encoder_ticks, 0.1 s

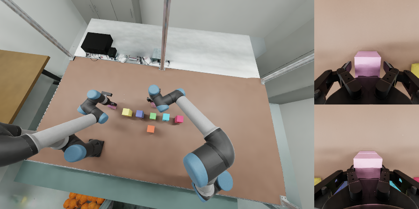R joints -143 -49 72 -113 -90 37, 507 29 112, 0 0 -100, 2 -100 0, 51. L joints -206 -80 132 -143 -90 -20, 432 473 51, 1 0 -100, -9 -100 0, 85. Camera 250 -34 959, 27 4 -96, 15 -99 0
425,1495,2863,762,1023,2464,51,-292,1142,3555,420,1027,1816,85

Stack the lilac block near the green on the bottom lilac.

425,1502,2867,752,1023,2464,19,-293,1154,3561,404,1027,1817,81
